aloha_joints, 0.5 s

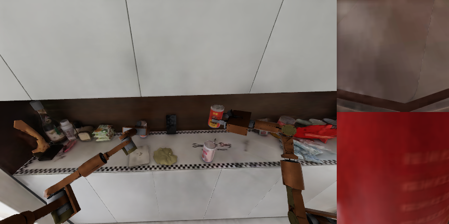R joints 125 -81 -63 -103 72 77 -40, 641 -257 258, 58 80 -14, 81 -59 0, 64. L joints 42 87 -53 -85 11 68 -54, 784 209 81, 86 -9 -50, -11 -99 0, 64. Base. Camera 114 3 618, 86 1 -52, 0 -100 -2
[0.733, 1.511, -0.918, -1.480, 0.193, 1.188, -0.951, 0.76, 2.187, -1.410, -1.100, -1.789, 1.252, 1.350, -0.692, 0.76, 0.000, 0.000, 0.000]

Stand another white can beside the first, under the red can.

[0.730, 1.508, -0.923, -1.618, 0.170, 1.332, -0.923, 0.70, 2.187, -1.410, -1.100, -1.789, 1.252, 1.350, -0.692, 0.70, 0.000, 0.000, 0.000]
